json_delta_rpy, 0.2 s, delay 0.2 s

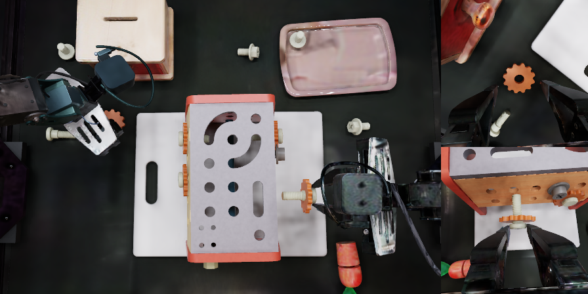R -6 -141 134, -1 63 -78, 100 2 0, 23. L 131 225 35, 11 -14 -98, -78 -63 0, 60. Camera 1 4 698, 12 1 -99, 0 -100 -1

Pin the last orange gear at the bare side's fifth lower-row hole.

{"right": {"position": {"x": -0.1, "y": 2.7, "z": -0.3}, "rotation": {"roll": 0.1, "pitch": -2.8, "yaw": 2.8}, "grip": 0.00}, "left": {"position": {"x": 0.5, "y": 0.6, "z": -0.3}, "rotation": {"roll": 0.0, "pitch": 0.0, "yaw": 0.2}, "grip": 1.00}}
